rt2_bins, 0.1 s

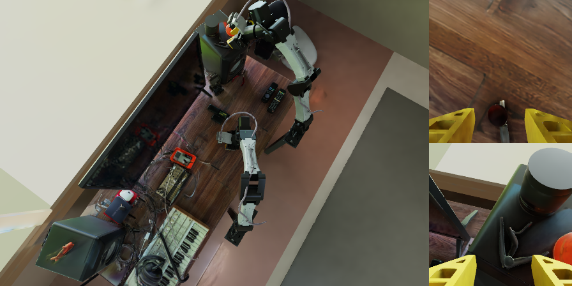R 523 -362 371, 76 18 -62, 25 -97 3, 42. L 300 -14 65, 41 17 -89, 47 -88 5, 37. Camera 221 236 1251, 11 -17 -98, -83 -55 0

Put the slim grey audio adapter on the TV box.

0 128 128 128 128 128 128 142 125 125 127 128 127 130 156
